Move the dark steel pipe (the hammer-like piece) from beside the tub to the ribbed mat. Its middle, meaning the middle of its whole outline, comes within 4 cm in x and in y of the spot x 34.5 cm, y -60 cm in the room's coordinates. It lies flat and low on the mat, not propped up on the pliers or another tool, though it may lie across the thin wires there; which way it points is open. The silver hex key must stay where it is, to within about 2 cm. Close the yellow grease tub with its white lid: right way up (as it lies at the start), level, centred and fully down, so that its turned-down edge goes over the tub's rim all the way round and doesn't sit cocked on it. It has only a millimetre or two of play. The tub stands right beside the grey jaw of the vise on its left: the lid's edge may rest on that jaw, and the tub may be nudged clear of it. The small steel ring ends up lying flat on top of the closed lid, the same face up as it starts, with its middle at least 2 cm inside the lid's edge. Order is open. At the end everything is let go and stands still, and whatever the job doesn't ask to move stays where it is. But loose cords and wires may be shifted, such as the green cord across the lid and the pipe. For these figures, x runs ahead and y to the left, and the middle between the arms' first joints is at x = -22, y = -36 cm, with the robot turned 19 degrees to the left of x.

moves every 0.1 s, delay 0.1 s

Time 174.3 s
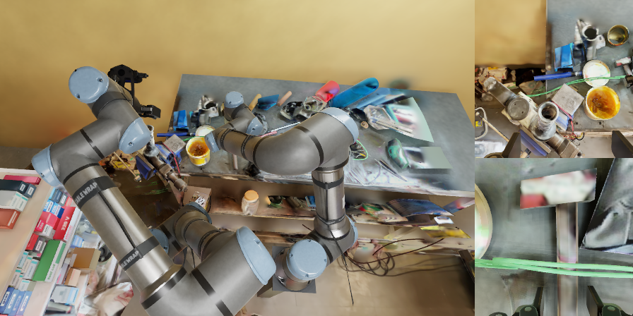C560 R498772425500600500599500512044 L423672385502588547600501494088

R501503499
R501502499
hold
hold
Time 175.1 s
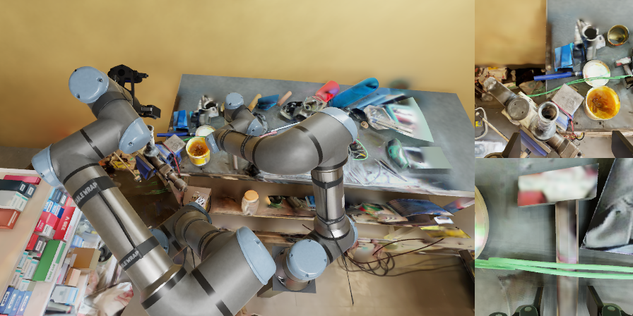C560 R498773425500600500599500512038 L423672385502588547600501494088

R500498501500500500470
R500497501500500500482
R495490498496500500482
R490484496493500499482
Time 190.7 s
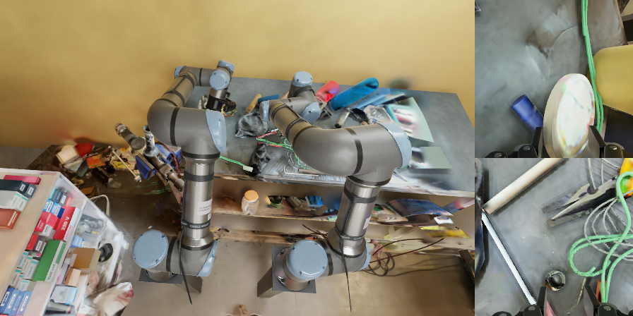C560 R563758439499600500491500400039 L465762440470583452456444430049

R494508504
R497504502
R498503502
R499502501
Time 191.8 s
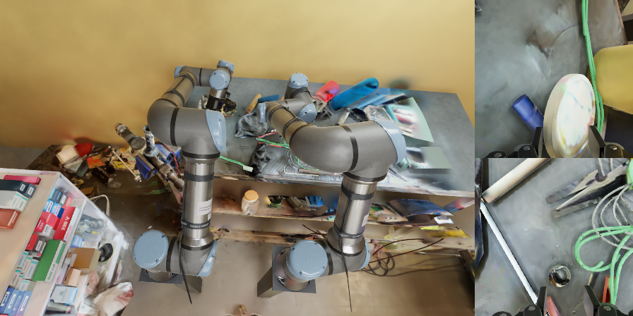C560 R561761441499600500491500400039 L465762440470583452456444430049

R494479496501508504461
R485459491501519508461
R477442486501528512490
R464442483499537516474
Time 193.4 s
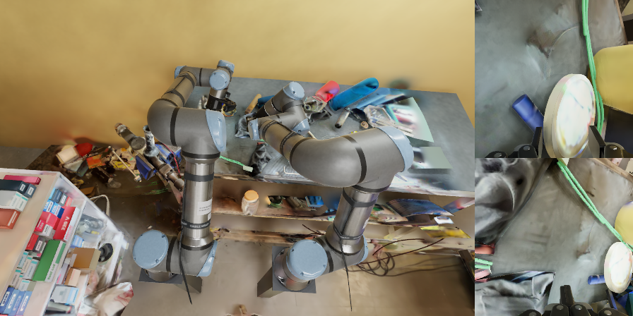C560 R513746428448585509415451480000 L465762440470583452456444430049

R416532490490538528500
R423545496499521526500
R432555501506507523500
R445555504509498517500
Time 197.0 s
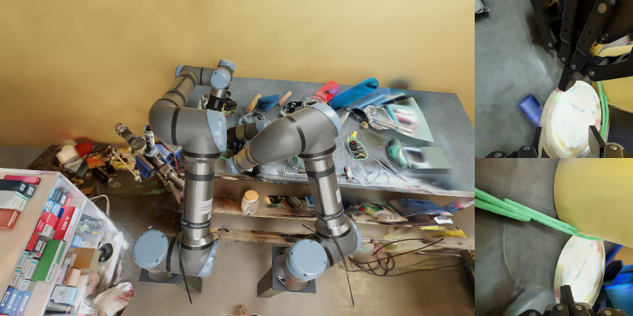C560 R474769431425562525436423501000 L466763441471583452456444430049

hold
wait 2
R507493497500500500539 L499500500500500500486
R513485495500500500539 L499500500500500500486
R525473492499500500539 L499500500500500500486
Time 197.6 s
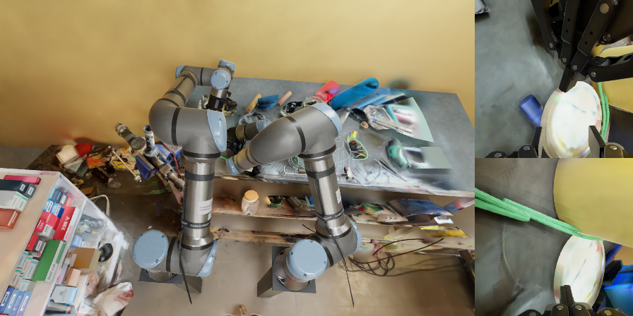C560 R474768431425562525436423501000 L466763441470583452456444430049

R535462490498501499539
R549453489494504495526 L500500500500500500495
R560446489490507490510
R570443489487509486500
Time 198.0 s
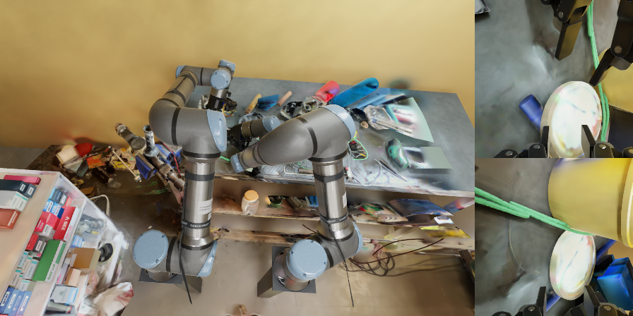C560 R481760429427563525435424503039 L466763441470583452456444430035

R577442490485510483500
R584447490489502479500
R590453491492493477500
R589465493499479476500 L505495501499508501500
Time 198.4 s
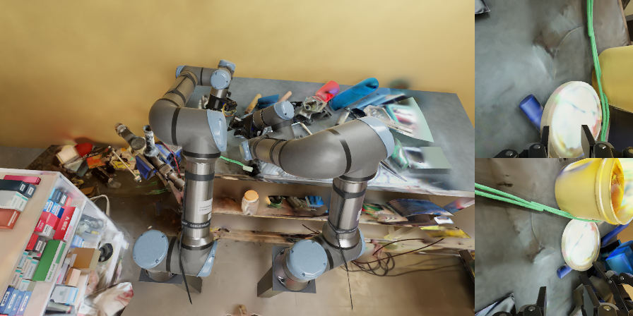C560 R499747428438575522426435515039 L466763441470583452456444430035

R587476494504469476500 L510490502498516503500
R581487496508460478500 L515489500496525505500
R576494497510455479500 L519489498494532507500
R571499498511453481500 L520496493492536510500
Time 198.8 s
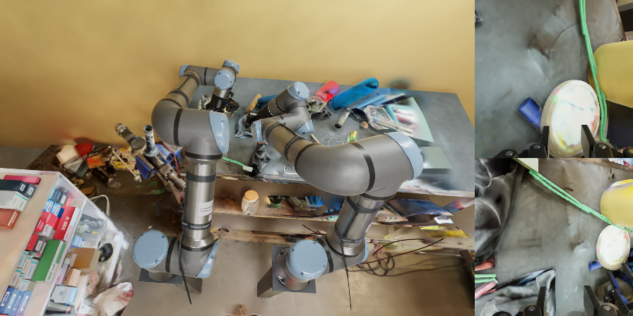C560 R519740427451586511413451495039 L468761441464581454450442436035

R569501499511451481500 L520501490491538512500
R567503500512451482500 L519507487491539513500
R567504500512451482500 L517511485491539513500
R567506501512451482500 L512515488493534512500
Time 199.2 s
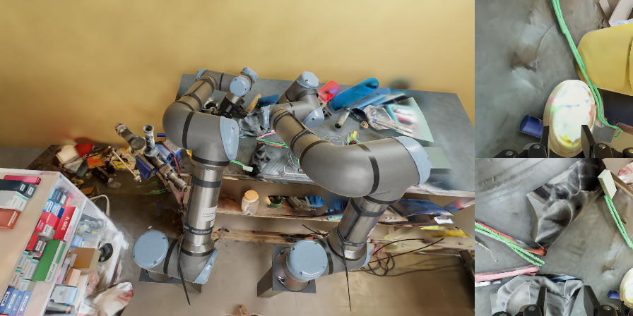C560 R536740427463593503416467456039 L473761439444574463439433458035

R567506501512450482500 L507516491494529511500
R567508502511450481500 L504512495497520508500
R568510502511450481500 L502507497498513505500
R566515504509452482500 L502503499499507503500
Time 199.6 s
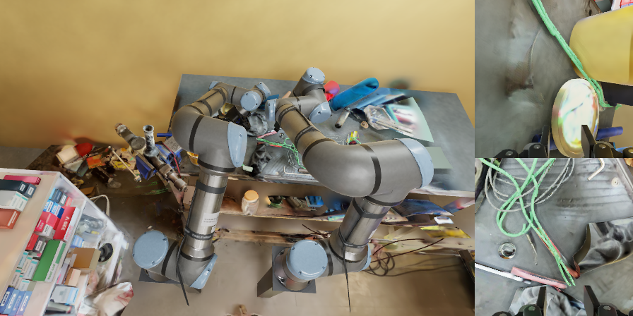C560 R552741428477597500439485422039 L475765437430567475437426478035

R565520505507455483500 L501501500500504501500
R559526506504461485500
R553529506502466486500
R542527506500474489500
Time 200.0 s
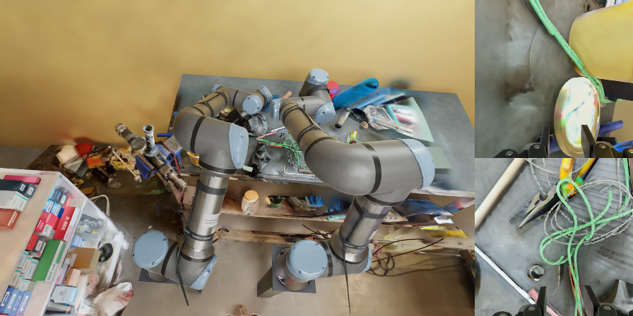C560 R567745429490600501471498404039 L475766436428566478437425481035

R533524505499480491500
R522518503499487494500
R514512503499492496500
R508507502500496498500
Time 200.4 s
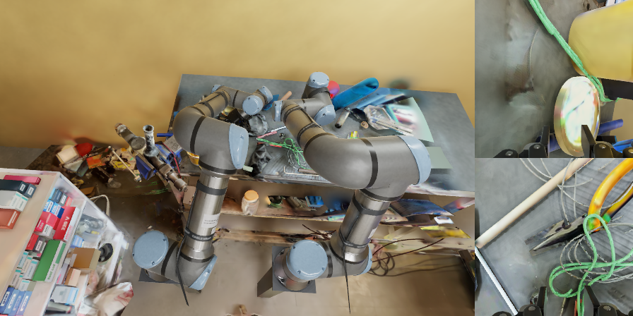C560 R575751431498600500489500401039 L475766437428566479437425481035

R505504501
R503502501
R502502500
R501502499
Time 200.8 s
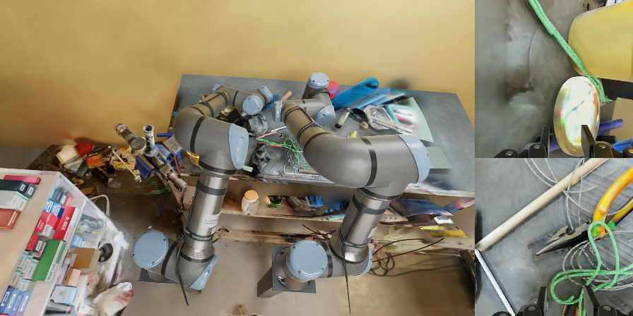C560 R577752431500600500492500400039 L475765437428566479437425481035

R501502499
hold
hold
hold
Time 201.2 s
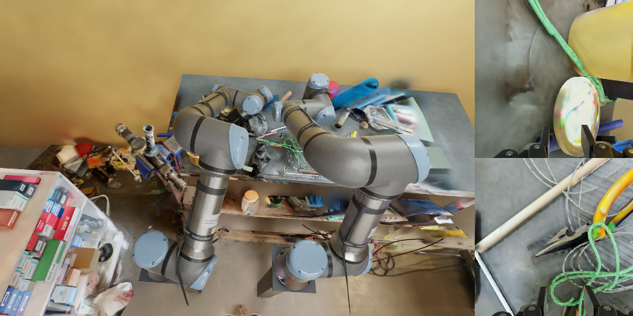C560 R577752431500600500492500400039 L475765436428566479437425481035

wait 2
L499501499
L499502499
L498502499
L497503499
L497503499
L496503499
L496502499
L495502499
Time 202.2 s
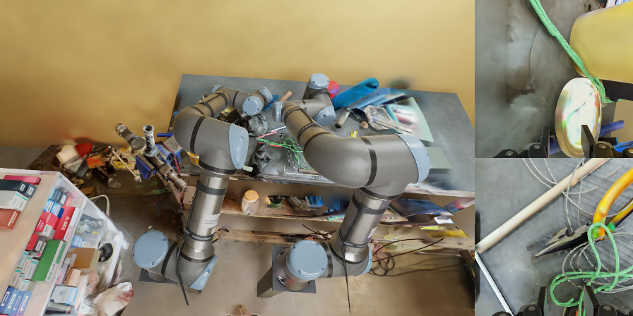C560 R577753431500600500492500400039 L475766436428566479437425481035

L495502499
L495502499
L496501500
L496501500
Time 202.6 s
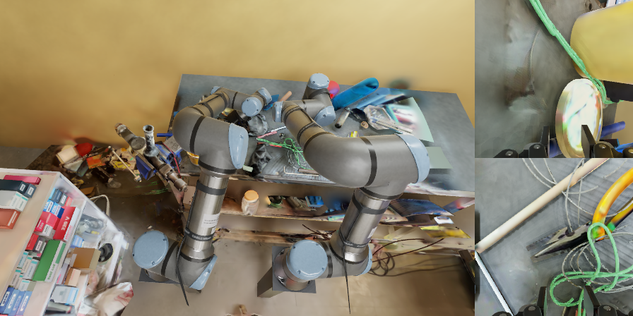C560 R577753431500600500492500400039 L474767436428566479437425481035

L496501500
L496501500
L495501499
L495501499
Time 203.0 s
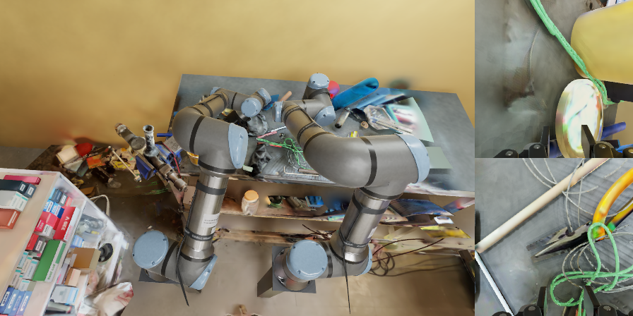C560 R577753431500600500492500400039 L473768436428566479437425481035

L495501499
L495502499
L496502500
L496502500
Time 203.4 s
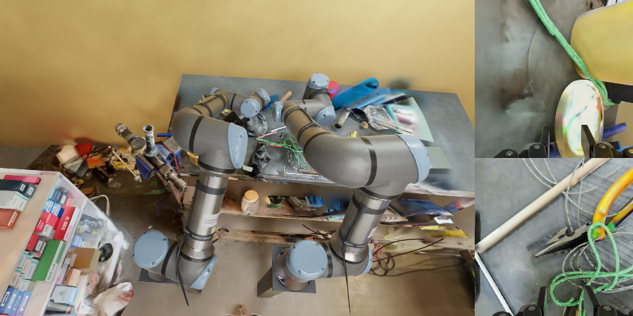C560 R577752431500600500492500400039 L472768435428566479437425481035

L496501500
L496501500
L495501499
L496501500
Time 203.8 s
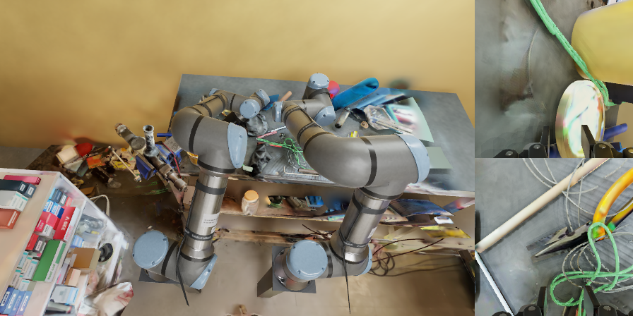C560 R577752431500600500492500400039 L472769435428566479437425481035

L496501500
L496501500
L496501500
L496501500
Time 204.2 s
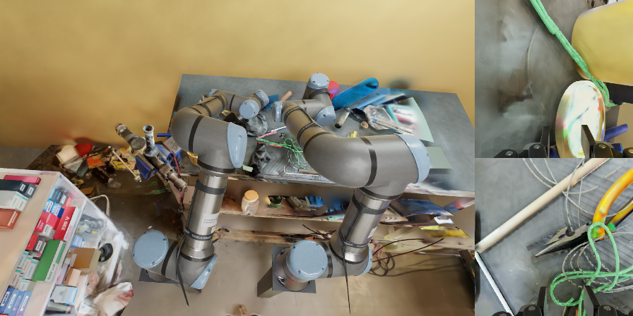C560 R577752431500600500492500400039 L471770435428566479437425481035

L496501500
L496501500
L496501500
L496501500
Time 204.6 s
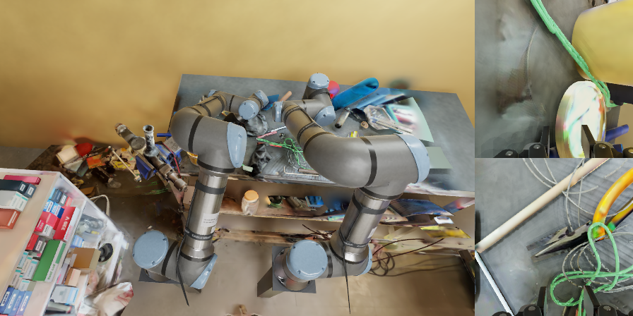C560 R577752431500600500492500400039 L471770435428566479437425481035

L500500500
hold
L501499500
hold
L497500499
L494500498
L494501498
L494500499
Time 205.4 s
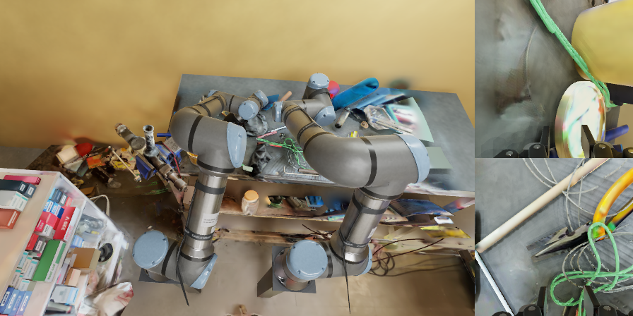C560 R577752431500600500492500400039 L470770435428566479437425481035

L495500499
L496500500
L497500500
L498500500
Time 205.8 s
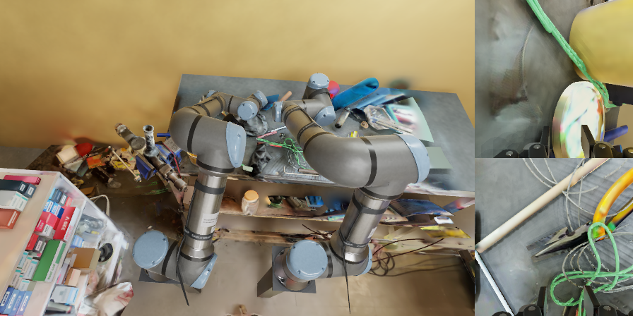C560 R577752431500600500492500400039 L469770434428566479437425481035

hold
hold
L497500499
L496500499
L496500499
L497500499
L498500500
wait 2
L499500500500500500466
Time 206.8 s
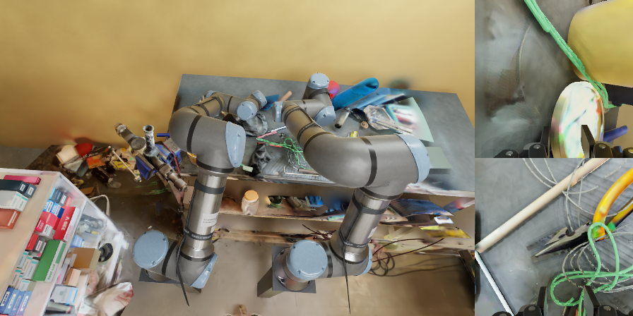C560 R577752431500600500492500400039 L469770434428566479437425481035

L499500500500500500466
L499499500500500500466
hold
L499499500500500500477
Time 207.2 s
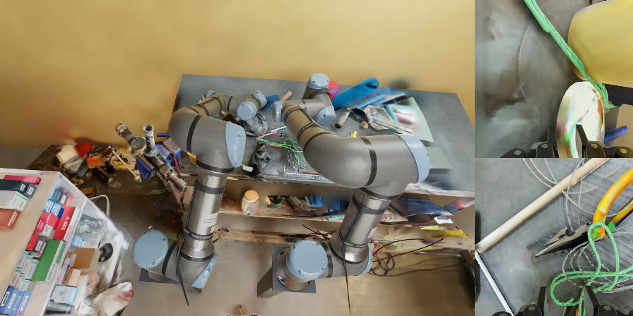C560 R577752431500600500492500400039 L469770434428566479437425481021

L499498500500500500483
L500493501500500500483
L500489501500500500483
L501483502
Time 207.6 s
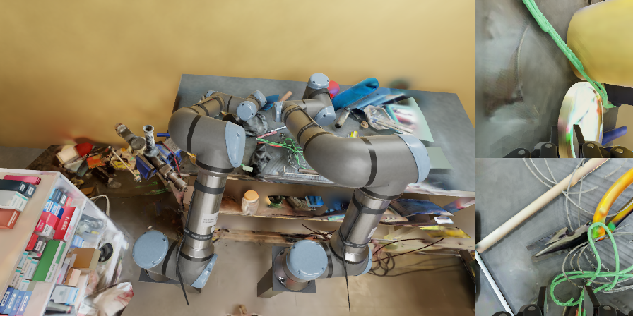C560 R577752431500600500492500400039 L468770434428566479437425481018

L502479503
L503475504
L504472505
L505469505500500500485
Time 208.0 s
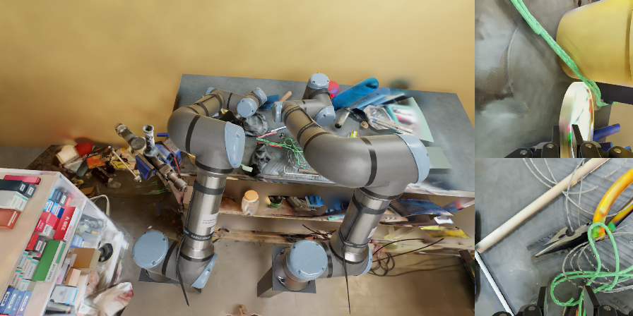C560 R577752431500600500492500400039 L469765435428566479437425481015

L506467505500500500486
L506469505500500500487
L506472504500500500488
L506480503500500500489
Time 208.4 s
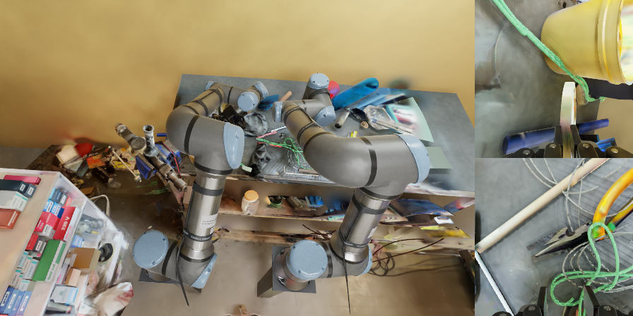C560 R577752431500600500492500400039 L469758436428566478437425481011

L505487502500500500490
L505492501
L504496500
L504497500
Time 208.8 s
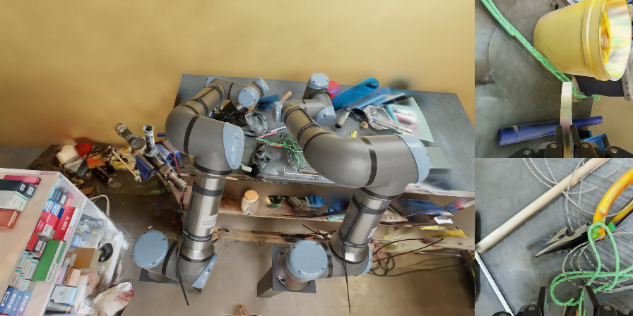C560 R577752431500600500492500400039 L469754437428566478437424481011

L503498500
L503499500
hold
hold
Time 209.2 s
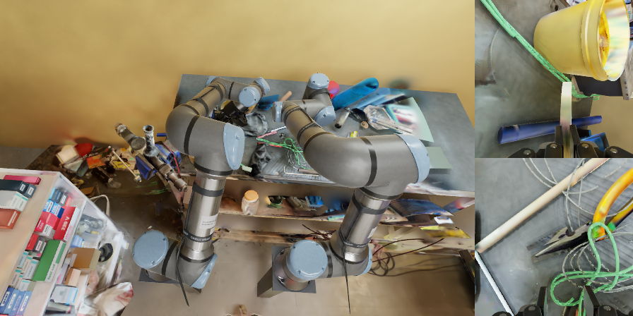C560 R577752431500600500492500400039 L470753437428566478437425481011

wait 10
L500492503
L502484507500499501490
L504468512499498504490
L506454515498496506490
